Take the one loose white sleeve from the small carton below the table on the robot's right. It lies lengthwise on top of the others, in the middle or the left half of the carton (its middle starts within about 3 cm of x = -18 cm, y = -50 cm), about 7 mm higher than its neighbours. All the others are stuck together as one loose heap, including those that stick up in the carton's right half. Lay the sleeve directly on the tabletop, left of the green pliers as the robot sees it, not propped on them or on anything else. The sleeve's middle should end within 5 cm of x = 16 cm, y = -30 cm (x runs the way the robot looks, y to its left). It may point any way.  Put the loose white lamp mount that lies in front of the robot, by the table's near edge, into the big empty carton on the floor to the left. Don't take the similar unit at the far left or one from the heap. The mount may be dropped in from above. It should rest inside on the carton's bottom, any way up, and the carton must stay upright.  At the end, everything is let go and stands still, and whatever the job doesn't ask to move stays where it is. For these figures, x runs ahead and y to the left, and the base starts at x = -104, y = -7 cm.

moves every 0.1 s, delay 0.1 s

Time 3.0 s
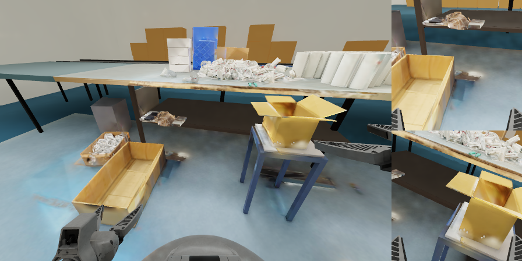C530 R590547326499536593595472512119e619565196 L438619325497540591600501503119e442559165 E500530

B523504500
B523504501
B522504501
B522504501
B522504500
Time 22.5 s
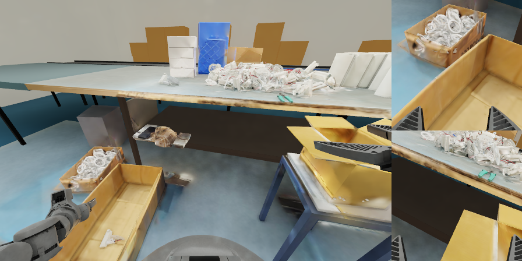C530 R590547326499536593595472512119e619565196 L378647348462562568587500549074e413593207 E500530

L516473488501503501500
L508495494e506501495
L504503497
L503501499
L502501500
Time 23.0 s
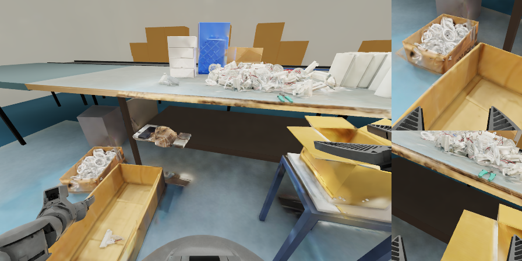C530 R590547326499536593595472512119e619565196 L381641344463561570588500547074e415592203 E500530

L502501500
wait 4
B506501503
B511500506
B516499508
B520498510
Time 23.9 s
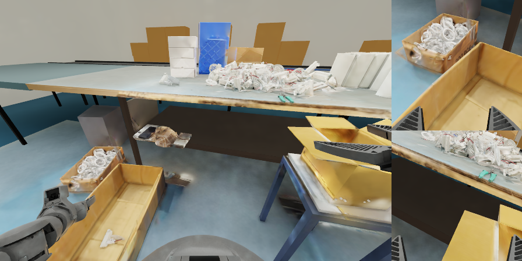C530 R590547326499536593595472512119e619565196 L382641344463562570588500547074e415592203 E500530

B521497510
B522497510
B522496510
B522495510
B522495510
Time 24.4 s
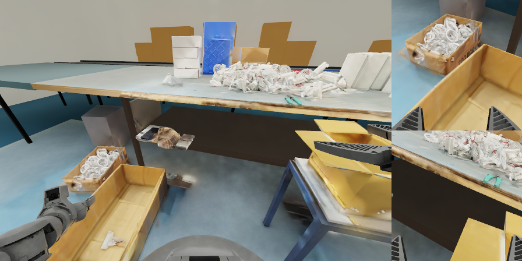C530 R590547326499536593595472512119e619565196 L382641344463562570588500547074e415592203 E500530

B522494510
B522494510
B522494510
B522494510
B522495509
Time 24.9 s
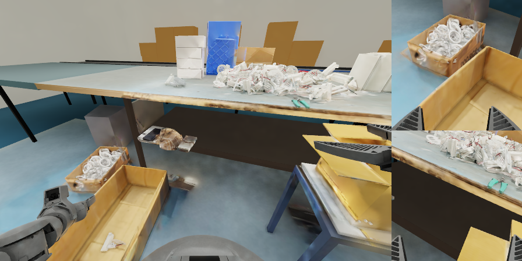C530 R590547326499536593595472512119e619565196 L382641344463562570588500547074e415592203 E500530

B522495509
B522495510
B522494510
B522494510
B522494510
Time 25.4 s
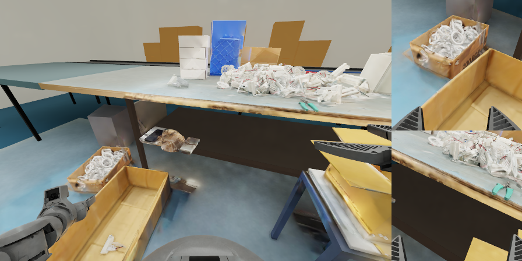C530 R590547326499536593595472512119e619565196 L382641344463562570588500547074e415592203 E500530

B522494510
B522494510
B522494510
B522495509
B522495509
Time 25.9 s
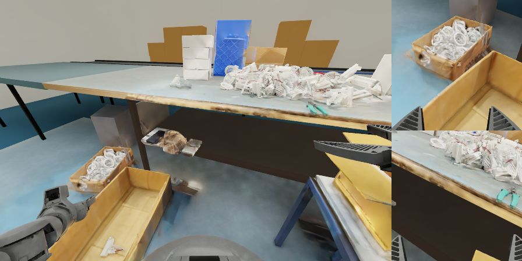C530 R590547326499536593595472512119e619565196 L382641344463562570588500547074e415592203 E500530

B522495510
B522494510
B522494510
B522494510
B522494510
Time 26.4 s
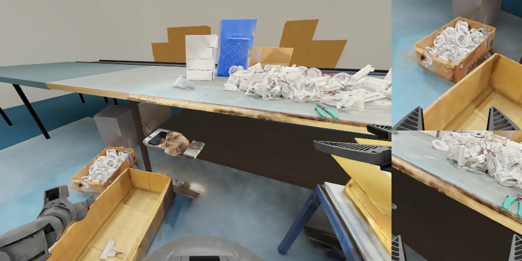C530 R590547326499536593595472512119e619565196 L382641344463562570588500547074e415592203 E500530

B522494510
B522494510
B522494510
B522494510
B522494510
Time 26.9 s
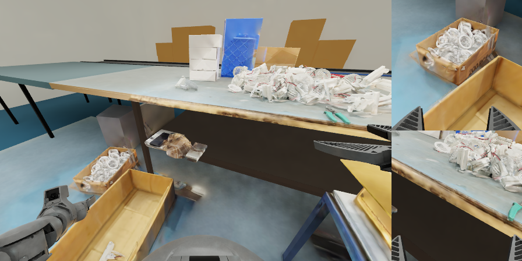C530 R590547326499536593595472512119e619565196 L382641344463562570588500547074e415592203 E500530

B522495510
B522495510
B522495509
B522495510
B522495510
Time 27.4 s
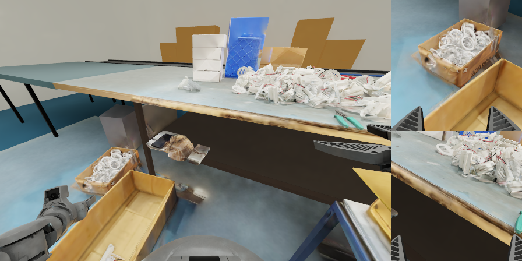C530 R590547326499536593595472512119e619565196 L382641344463562570588500547074e415592203 E500530

B522495510
B522495510
B522495510
B522495510
B522495510
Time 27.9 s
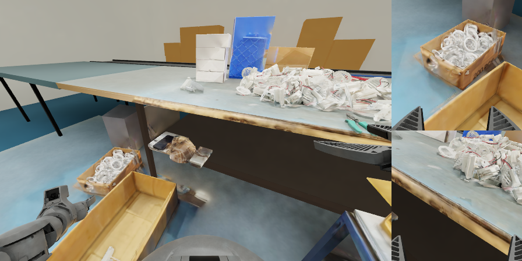C530 R590547326499536593595472512119e619565196 L382641344463562570588500547074e415592203 E500530

B522495510
B522495509
B522495509
B522496509
B522496510
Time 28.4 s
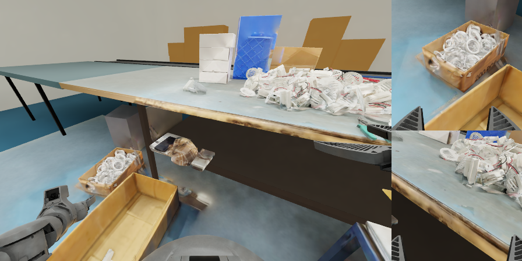C530 R590547326499536593595472512119e619565195 L382641344463562570588500547074e415592203 E500530

B517497507
B512498505
B508499502
hold
hold
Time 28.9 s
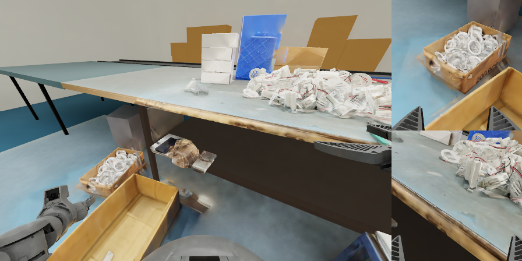C530 R590547326499536593595472512119e619565195 L382641344463562570588500547074e415592203 E500530

hold
hold
hold
R511503482495504503460
R522505463490509505460
R530509454486511506463
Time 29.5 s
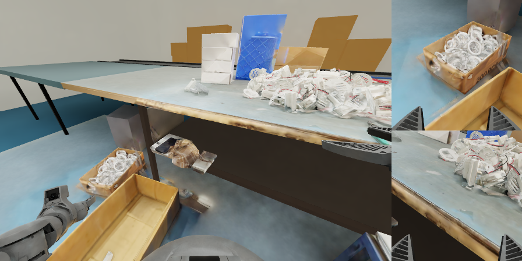C530 R593547319502541591597476509074e616560190 L382641344463562570588500547074e415592203 E500530

R530511453485511507488
R530511452485511507495e472460460
R529510452486511507500e469461463
R530510452486512507500
R530509451486512507500
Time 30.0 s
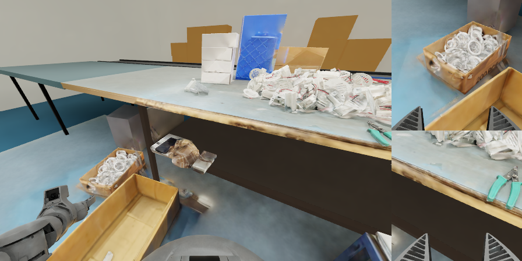C530 R608550296512561578599487494061e604541172 L382641344463562570588500547074e415592203 E500530

R528509451486511507500
R529509450485512507500
R528508450485512507500
R529507450486512507500
R528507450486511507500
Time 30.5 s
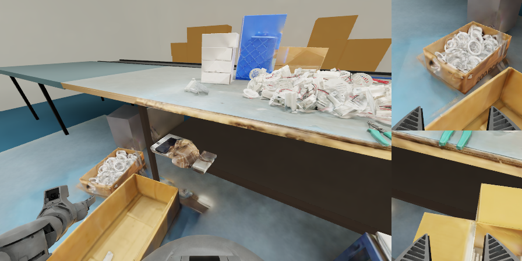C530 R622554273516579560598496478061e586520163 L382641344463562570588500547074e415592203 E500530

R527506450486511507500e472456502
R526506451486511507500e477456506
R527504453487511506500
R516501473492507503500
R504500491497502501500e495488504
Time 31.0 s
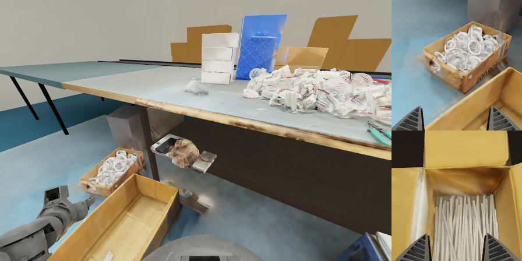C530 R634556251516590540593500462061e577504164 L382641344463562570588500547074e415592203 E500530

Re495494501
hold
hold
hold
R497519498495495502460
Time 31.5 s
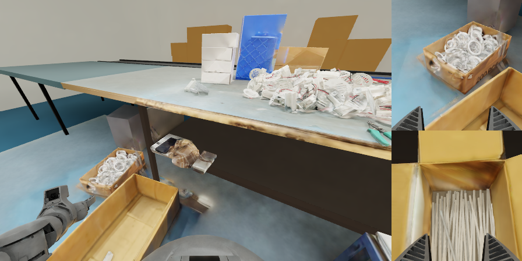C530 R634556251516591539593500462061e577502165 L382641344463562570588500547074e415592203 E500530

R494537496491491503460
R491545498489488504477e508489506
R491546499489488504500e508483509
R495545501489488503500
R496546504490489503500
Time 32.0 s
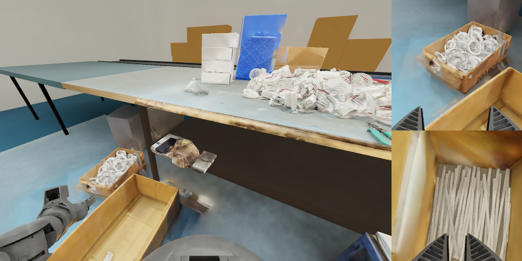C530 R631577249505597525598501479019e584499168 L382641344463562570588500547074e415592203 E500530

R497546509490489504500
R498547511491489504500e545496523
R498528508495493502500e527497515
R499508504498497501500
hold
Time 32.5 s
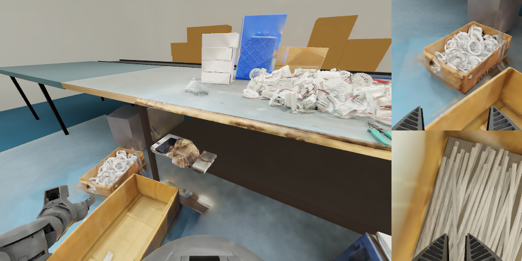C530 R630594252498599513600503491019e598498174 L382641344463562570588500547074e415592203 E500530

hold
hold
hold
R499506500
R498513501501500499500
R497514502
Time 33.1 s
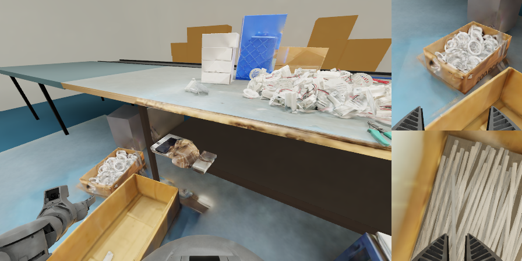C530 R630596252499599513600503491019e599499174 L382641344463562570588500547074e415592203 E500530

R497510503
R498508503
R498508503
R498505503
R498502502
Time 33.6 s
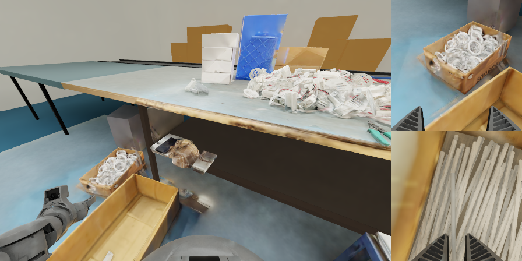C530 R630600252499599513600502491019e599501174 L382641344463562570588500547074e415592203 E500530

R498501501
R498501501
R498501501
R498501501
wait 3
R500500500500500500482
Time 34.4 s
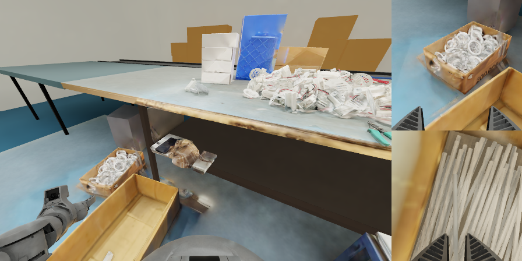C530 R630600253498599514600503492019e600502173 L382641344463562570588500547074e415592203 E500530

R500500500500500500482
hold
hold
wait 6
R502481502503501500498
R503463503505502499498
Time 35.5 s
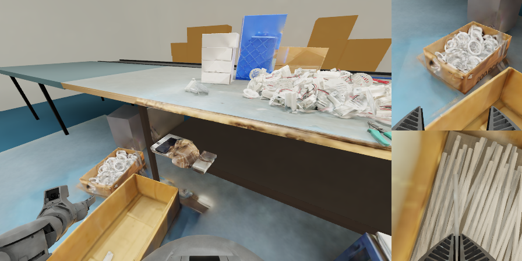C530 R629598253497599515600504492004e597501173 L382641344463562570588500547074e415592203 E500530

R508454502507502498498
R508454501507502498498
R509452503508503497498
R509452504508503497498
R511449505510504497498
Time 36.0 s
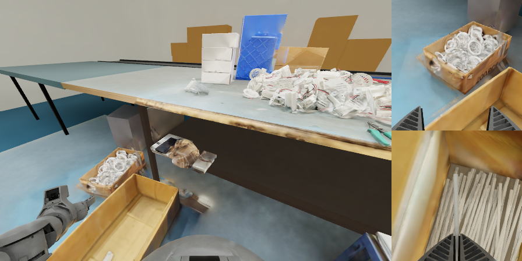C530 R631575255501596528599503489003e586498169 L382641344463562570588500547074e415592203 E500530

R512446507512504497498
R513445508513504496498
R513444508513504496498
R508466505508503498498
R504488501503501499498
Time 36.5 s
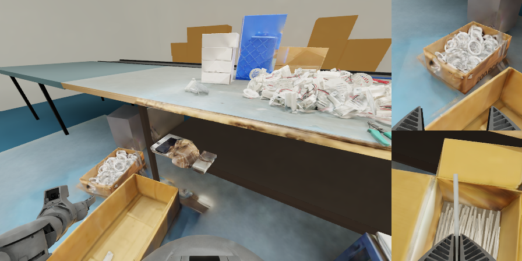C530 R636551259507589546599501483003e579497167 L382641344463562570588500547074e415592203 E500530

hold
hold
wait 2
R496496514501493495498
R491492528502487491498
R488492534503483489498
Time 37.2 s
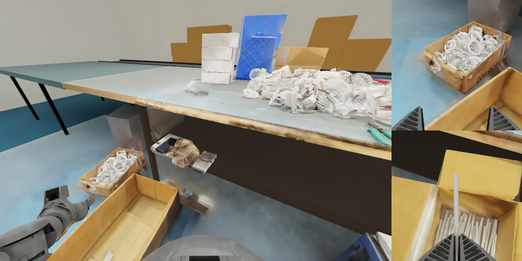C530 R635548264509587548599494492003e580498167 L382641344463562570588500547074e415592203 E500530

R487492535503483490498
R487491535503483490498
R487492535502483489498e523509504
R488492535502483489498e525509505
R487492535503483490498
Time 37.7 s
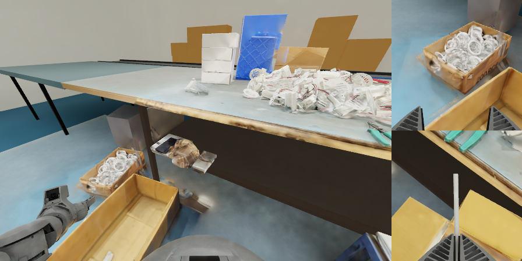C530 R629544281510583554595476520003e587501168 L382641344463562570588500547074e415592203 E500530

R487491535503483489498
R486491535503483489498
R486493536502483489498
R486494537502483489498
R486497538502483489498e529502516
